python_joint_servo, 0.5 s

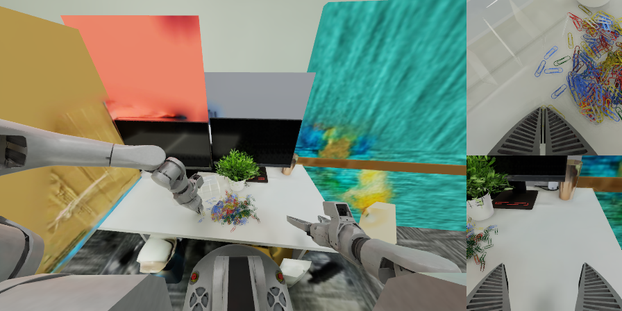R joints -119 0 16 -174 8 -77 9, 198 -264 106, 74 3 -67, 2 -100 -2, 119. L joints -34 65 130 -125 -123 35 41, 294 194 16, 25 -11 -96, -39 -92 0, 4. Base. Camera -122 29 603, 85 -1 -52, 0 -100 0
right.servo_j([-2.077, 0.002, 0.277, -3.045, 0.140, -1.350, 0.165])
right.gripper.move(0.119)
left.servo_j([-0.585, 1.143, 2.268, -2.175, -2.142, 0.613, 0.717])
left.gripper.move(0.004)
base.move(0.000, 0.000, 0.000)

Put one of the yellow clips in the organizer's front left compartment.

left.servo_j([-0.587, 1.140, 2.268, -2.171, -2.142, 0.614, 0.716])
left.gripper.move(0.002)
